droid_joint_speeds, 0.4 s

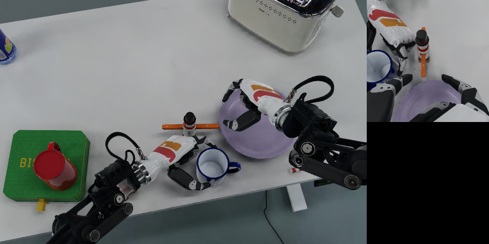R joints 68 -43 5 94 -46 -15 -32, 479 -147 138, 11 65 -75, 99 -17 0, 46, tips -7 98 205, -9 166 211, -16 119 145, -37 124 145, -55 128 144. L joints -42 2 -26 -57 85 -5 -13, 380 -89 62, -43 -77 -48, 87 -50 2, 79, tips -16 97 185, -15 199 188, 1 134 131, 21 141 129, 39 150 128. Camera 148 9 948, 37 -7 -93, -18 -98 0

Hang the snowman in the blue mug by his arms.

[0.00, 0.00, 0.00, 0.00, 0.00, 0.00, 0.00, 0.51, 0.000, 0.000, 0.000, 0.000, 0.000, 0.000, 0.000, 0.000, 0.000, 0.000, 0.000, 0.000, 0.000, 0.000, 0.000, -0.03, 0.12, -0.05, -0.17, -0.06, -0.08, 0.08, 0.05, 0.000, -0.004, -0.001, -0.001, 0.006, -0.001, 0.000, 0.000, 0.000, 0.000, 0.000, 0.000, 0.000, 0.000, 0.000]
